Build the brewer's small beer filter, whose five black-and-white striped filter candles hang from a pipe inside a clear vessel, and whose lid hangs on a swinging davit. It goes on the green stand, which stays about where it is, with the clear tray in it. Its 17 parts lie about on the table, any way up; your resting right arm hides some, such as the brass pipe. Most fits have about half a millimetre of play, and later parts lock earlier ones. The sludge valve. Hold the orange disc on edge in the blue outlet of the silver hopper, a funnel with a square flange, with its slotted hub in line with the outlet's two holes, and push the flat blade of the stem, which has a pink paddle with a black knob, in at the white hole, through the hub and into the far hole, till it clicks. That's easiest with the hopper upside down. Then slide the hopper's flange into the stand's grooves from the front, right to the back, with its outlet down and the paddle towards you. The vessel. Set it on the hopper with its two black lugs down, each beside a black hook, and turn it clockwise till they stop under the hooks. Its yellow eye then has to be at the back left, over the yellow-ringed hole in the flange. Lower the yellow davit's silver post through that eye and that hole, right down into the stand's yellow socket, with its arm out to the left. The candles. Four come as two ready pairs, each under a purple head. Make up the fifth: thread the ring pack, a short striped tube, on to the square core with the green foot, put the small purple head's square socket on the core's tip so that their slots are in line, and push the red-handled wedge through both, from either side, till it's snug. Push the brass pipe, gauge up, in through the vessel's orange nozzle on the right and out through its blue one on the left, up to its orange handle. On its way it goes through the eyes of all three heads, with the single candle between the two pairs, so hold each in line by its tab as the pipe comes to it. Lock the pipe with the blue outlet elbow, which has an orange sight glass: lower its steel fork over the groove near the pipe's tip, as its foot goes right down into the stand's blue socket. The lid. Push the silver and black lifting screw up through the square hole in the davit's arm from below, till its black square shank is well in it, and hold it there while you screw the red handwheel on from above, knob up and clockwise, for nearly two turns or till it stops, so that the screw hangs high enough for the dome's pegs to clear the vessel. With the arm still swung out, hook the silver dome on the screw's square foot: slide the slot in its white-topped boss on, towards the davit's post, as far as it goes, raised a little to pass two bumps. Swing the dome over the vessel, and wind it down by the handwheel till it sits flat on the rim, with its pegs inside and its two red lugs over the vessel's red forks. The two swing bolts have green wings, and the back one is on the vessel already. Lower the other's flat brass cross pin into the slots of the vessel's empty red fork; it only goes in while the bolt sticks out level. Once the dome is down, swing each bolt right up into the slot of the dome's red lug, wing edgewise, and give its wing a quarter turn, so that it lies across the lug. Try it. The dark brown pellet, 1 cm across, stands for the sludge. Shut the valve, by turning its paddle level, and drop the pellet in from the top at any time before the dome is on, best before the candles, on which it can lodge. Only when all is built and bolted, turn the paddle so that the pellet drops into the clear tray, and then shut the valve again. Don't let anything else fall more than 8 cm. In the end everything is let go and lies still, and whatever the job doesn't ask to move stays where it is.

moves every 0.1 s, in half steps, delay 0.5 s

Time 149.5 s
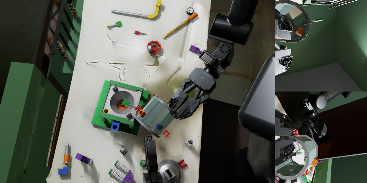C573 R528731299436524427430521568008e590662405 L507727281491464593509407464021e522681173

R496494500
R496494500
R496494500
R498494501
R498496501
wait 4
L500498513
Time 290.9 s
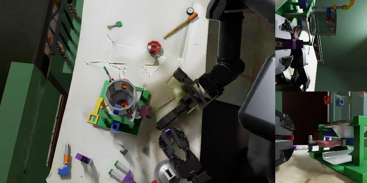C573 R516760294421502439501600502011e577695386 L524757291450500587587499550020e551705175

R524498472496496497490 L489496501
R523498475 L489496501
R524500472495496496490 L489496501
R525500469494496496490 L489496501
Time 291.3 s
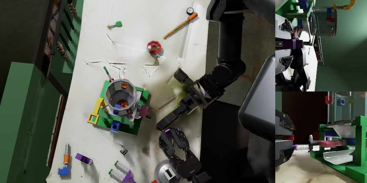C573 R516760293421502439501600503011e577696386 L524757291450500587587499550020e551706175

R527498469494496496490 L489494501
R527498469496494497490 L489492501
R523500475496496497490 L488492499
R526500471495496496490 L488494499
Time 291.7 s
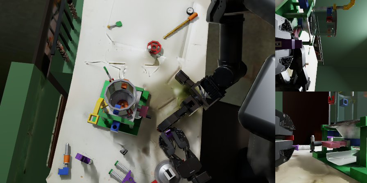C573 R517760292420502439500600503011e577697385 L524757291450500587587499550020e551706176

R527500469494496496490 L487494502
R527498466494494496490 L487492502
R500500500500500500490 L486490503
L486490503
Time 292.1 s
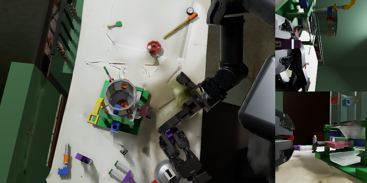C573 R518760290421502439500600503011e577698384 L524757291450500587587499550020e551706176

R502500499 L486490503
R503502496 L487492502
R503502496 L489492501
R502502499 L489492501
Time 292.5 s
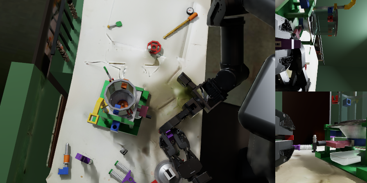C573 R518760290420502440500600504011e577698383 L524757291451500587587499549020e551705175

R501502502 L489492501
L489494501
L489494501
L488494499
L488494499
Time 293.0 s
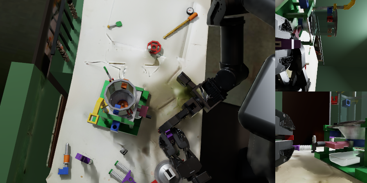C573 R518760290420502440499600504011e577698384 L524757291450500587587499550020e551705175

L488494499
R502504499 L490494498
R502504499 L490494498
R502504499 L490494498
R503504501 L490494498
R503504501 L488494499
R502504499 L488494499
R502504499 L490494498
R502504499 L490494498
R502504499 L490494498
R503504501 L490494498
R503504501 L490494498
R502504499 L490494498
R502504499 L490494498
R502504499 L490494498
R502504499 L490494498
R503504501 L490494498
R503504501 L490494498
R502504499 L490494498
R502504499 L490494498
R502504499 L490494498
R502504499 L490494498
R503504501 L490494498
R504504503499502498490 L490494498
R505504502499504498490 L490494498
R506504504 L490494498
R506504504499504498490 L490496498
R508506503 L490496498
R508506503501504497490 L490496498
R508506503501506497490 L489498496
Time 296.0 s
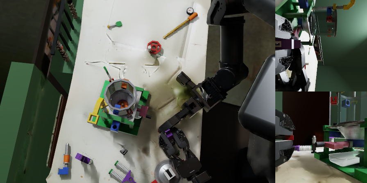C573 R518760290420501440499600503011e577698384 L524757291450500587587499550020e551706176

R510506502 L489498496
R509506500 L489498496
R509506500499504498490 L489498496
R510506502 L489498496
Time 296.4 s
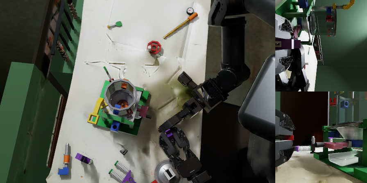C573 R518759291418501442499600503011e578699384 L524756291451499587587499549020e551706176

R510506502498504496490 L489498496
R510506502 L487498496
R512506501499504498490 L487498496
R512506501 L487498496
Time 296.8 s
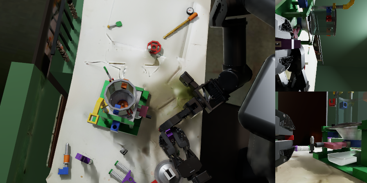C573 R518759291417501444499600503011e579699383 L524756292451499587587498549020e551706176

R509506500499504498490 L487498496
R509506500 L487498496
R510506502500504496490 L487498496
R512506501 L487498496
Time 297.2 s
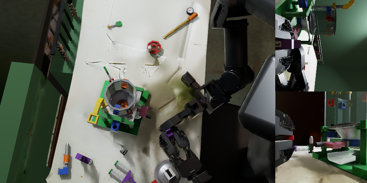C573 R519759292416501446500600503011e580700383 L524756292451499587587499549020e551706176

R512506501 L487500496
R512506501499504498490 L487500496
R512506501 L487500496
R511506499498504496490 L486500494
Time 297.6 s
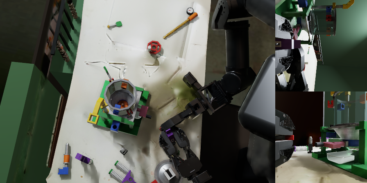C573 R519759292415501448499600502011e581701382 L524756292451499587587498549020e551706176

R509506500 L486500494
R509506500499504498490 L486500494
R511506499 L486500494
R511506499 L486500494
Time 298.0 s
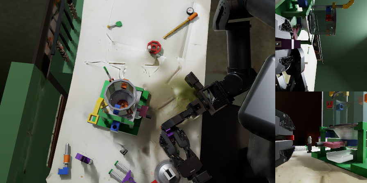C573 R520759293413501450500600502011e582702382 L524756292451499587587498549020e551706176

R512506501498502496490 L486500494
R512506501498504496490 L486500494
R512506501 L486500494
R509506500499504498490 L486500494
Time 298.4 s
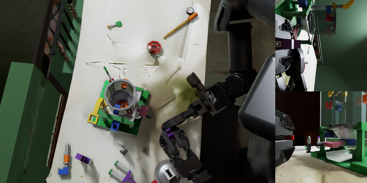C573 R520759293412501452500600502011e583702381 L524756292451499587587498549020e551706176

R509506500 L486500494
R508506498 L487500496
R508506498 L487500496
R506506499 L487500496
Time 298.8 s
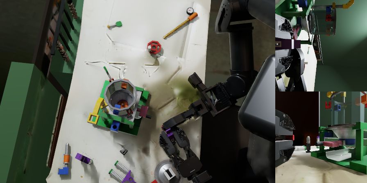C573 R521759294411501454501600502011e584703381 L524756292451499587587498549020e551706176

R506506499 L487500496
R508506498 L486500494
R508506498 L487500496
R506506499 L487500496
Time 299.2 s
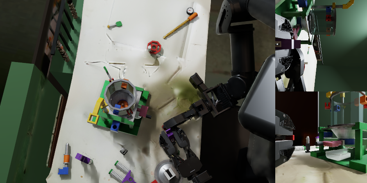C573 R521759294411501455501600501011e585704381 L524756292451499587587498549020e551706176

R506506499 L488500495
R504506500 L488500495
R504506503 L491500496
R504506503 L492500497
R502506504 L494500496
R500506504 L494500496
R498504505 L495500498
R497504508 L495500498
R496504506 L496500497
R498504505 L496500497
R498504505 L496500497
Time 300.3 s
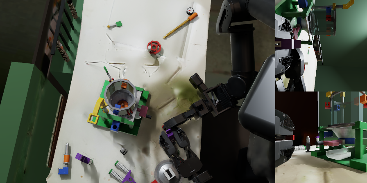C573 R522759294411501455501600501011e585704381 L524756292450499587587498550020e551706176

R498504505
R498504505
R498504505
R498504505
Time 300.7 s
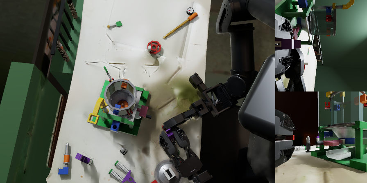C573 R521759294411501455501600500011e585703381 L524756292450499586586499550020e551706176

R498504505
R497504504
R497502504
R495502503
R495502503
R495502503
R494502505
R492502506
R491502509
R491500509
R491498509
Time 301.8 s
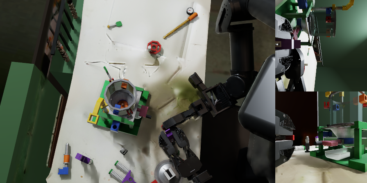C573 R521759294411501455501600501011e584703381 L523756291449499586586499551020e552706176

R488498511
R487498514
R487496514
R488496511
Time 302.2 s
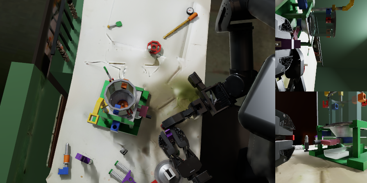C573 R520760295411502455502600501011e584703381 L523756291449499586586499551020e551706176

R486496512
R487496514
R491496509
R495496503
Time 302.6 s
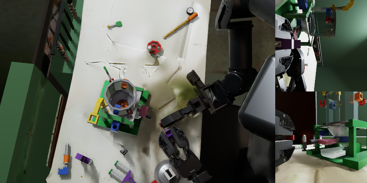C573 R519760297411503455502600501011e584701383 L523756291449499586586499551020e551706176

R494496501
R494496501
R496496500
R496496500
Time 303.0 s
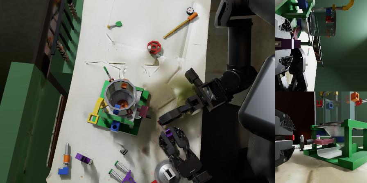C573 R518760299411503455502600501011e584700384 L523756291449499586586499551020e551706176

R496496500
R496496500
R496496500
R496496500
R496498502
R498498501
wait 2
L501498497
L503498496
L504498494
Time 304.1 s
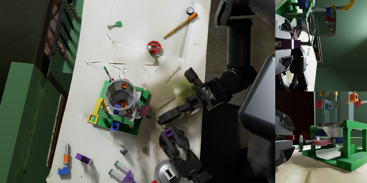C573 R517760299411502455502600501011e584700384 L524756291449499586586499551020e551706176

L503498492
L503498492
L503500492
L504500491
L504498491
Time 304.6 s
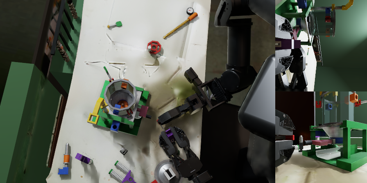C573 R517760299411502455502600501011e584700384 L524756291450499586586499550020e551706176

L503498492
L504498494
L502500495
hold
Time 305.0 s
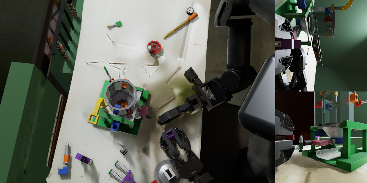C573 R517760299411502455502600501011e584700384 L524755290450499586586499550020e552705175

hold
hold
hold
hold
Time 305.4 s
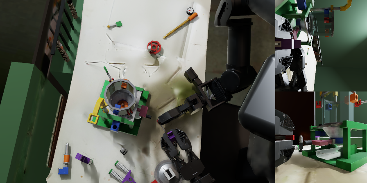C573 R517760299411502455502600501011e584700384 L525755289450499586586499550020e552704174

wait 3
L501500497
L504500494
L505498493
L505498493
L504498495
L504498495
L506498495
L506498495
L506496495
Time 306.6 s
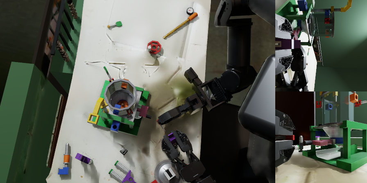C573 R517760299411502455502600501011e584700384 L526755288449499586586499551020e552704173

L506496495
L504496495
L504496495
L506496495
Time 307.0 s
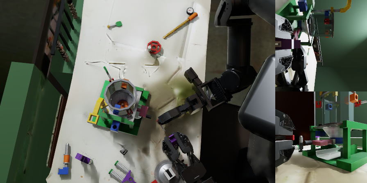C573 R517760299411502455502600501011e584700384 L526755286449499586586499551020e553703172

L506496495
L506496495
L504496495
L504498498
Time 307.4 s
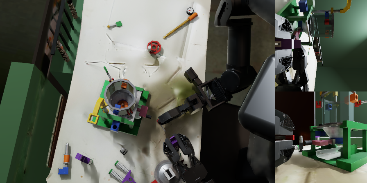C573 R517760299411502455502600501011e584700384 L527755285449499586586499551020e553703172

hold
hold
hold
hold
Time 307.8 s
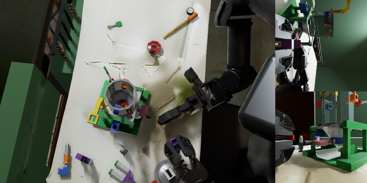C573 R517760299411502455502600501011e584700384 L528754284449499586586499551020e553702171

R503492496 L504498498
R505484493 L504498495
R508482489 L504500494
R509482491 L504500494
R509482491 L504500494
R509482491 L504502491
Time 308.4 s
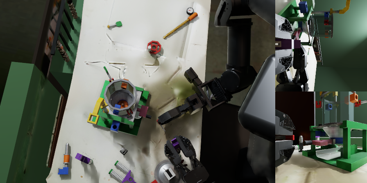C573 R517760299411502455502600501011e584700384 L528754283449499586586499551020e553702171

R510482488 L504502491
R509484491 L504502491
R509484491 L504500494
R509482491 L503498496
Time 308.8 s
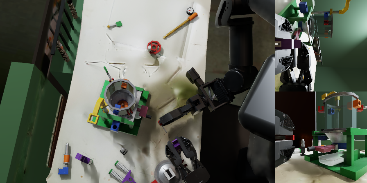C573 R518756298411501455501600501011e584700385 L529754282449499586586498551020e553702170

R509482491 L501492497
R509482491 L500486500
R509482491 L500480500
R508482489 L500476500
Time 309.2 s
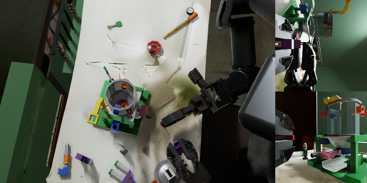C573 R519751296411501455501600501011e584699385 L530754281449499586586498551020e554701170

R508486489 L500484500
R507488492 L498494501
R506490495
R504492495
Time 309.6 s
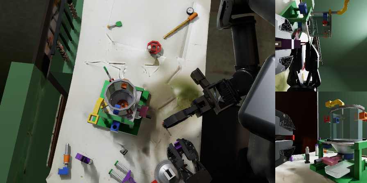C573 R521748294411501455501600501011e584699385 L530753280449499586586499551020e554700169

R504498495
R503502496
hold
hold
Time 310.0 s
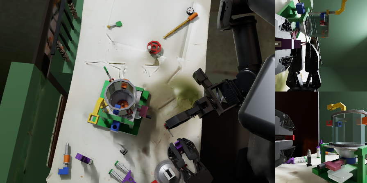C573 R522744292411502455501600501011e583699385 L530750280449499586586498551020e553698167

hold
hold
hold
hold
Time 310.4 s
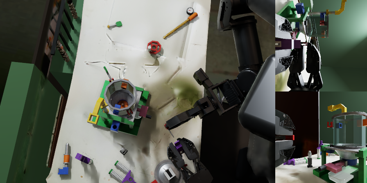C573 R522743292411502455501600501011e583699385 L530750281449499586586499551020e553698167

hold
hold
hold
hold
L500500500500500500508
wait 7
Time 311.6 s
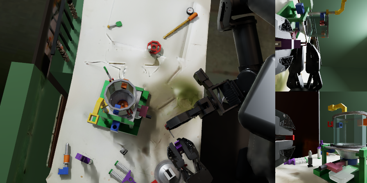C573 R522743292411502455501600501011e583699385 L530750281449499586586499551020e553698167

hold
R502500495
R506500490
R508500489
R508500489
R507500487
R506500490
R504500491
R504498491
R506496490
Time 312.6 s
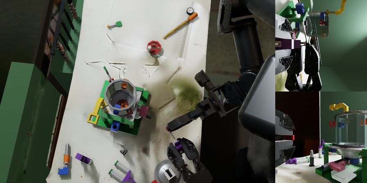C573 R524744290411502455502600501011e583701383 L530750281449499586586499551020e553698167

R506498490e513508495
R507496487e516508496
R500500500
R500500500
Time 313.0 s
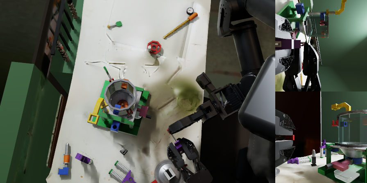C573 R525744288411502455502600501011e583702382 L530750281449499586586499551020e553698167

hold
hold
R497496499
R497496499
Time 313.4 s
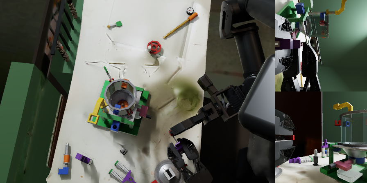C573 R526744287411503455502600502011e585704381 L530750281449499586586499551020e553698167

R498496501
R498496501
R498496501
R498496501
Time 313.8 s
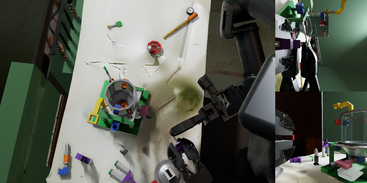C573 R526745287411502455502600501011e585703381 L530750281449499586586499551020e553698167

R498496501
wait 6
R494496501
R490494503
R491492505
R494492505
R498494501
R503496496
R505500493
R506500490e513506495
R510498488e516508496
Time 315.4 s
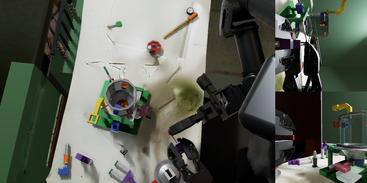C573 R525743287411501455501600501011e585703381 L530750281449499586586499551020e553698167

R510504493
R506506495
R507504492
R509506491
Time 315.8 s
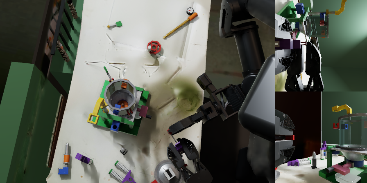C573 R525742287410501456501600501011e584703381 L530750281449499586586499551020e553698167

R509506491
R509506491e516508496
R507506492e519508497
R506508495
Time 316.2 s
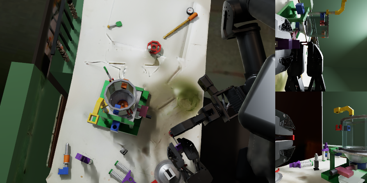C573 R525741285410501455501600501011e586704381 L530750281449499586586499551020e553698167

R509506491
R507506492
R507506492
R507506492
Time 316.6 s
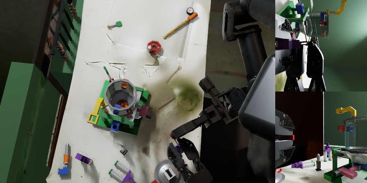C573 R526740284411501455501600501011e587705380 L530750281449499586586499551020e553698167

R507506492
R507506492
R507506492
R507506492
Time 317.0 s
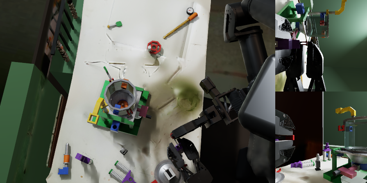C573 R526740284410501456500600501011e588705380 L530750280449499586586499551020e553698167

R507506492
R500502504
R491500518 L500498500
R485500537 L500496500
R482500549 L499494498
R493510557 L499492498497500499500
R503518563 L497488499495498498500
R508526563 L497488499494500496500
R506526564 L496494502487500493500
R506526569 L496502505479500490500
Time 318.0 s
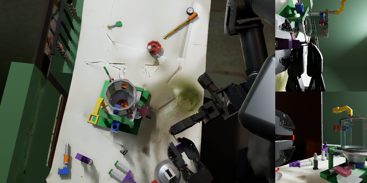C573 R525741288411502455502600501011e589701384 L530749281450499586586498550020e553698167

R505528567 L496500506480500488500
R507528566 L493500508477500485500
R508528568 L492502511471500483500
R503520546 L494496505482502491500
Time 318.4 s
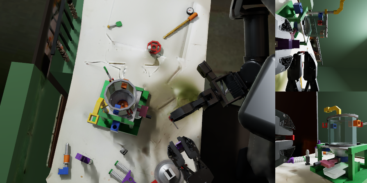C573 R526744301411501455502600500011e594694391 L530747281449503586586498551020e552695164

R499508516 L495496507482502491500
L492508506471500483500
L489502514469500482500
L487508514469500484500
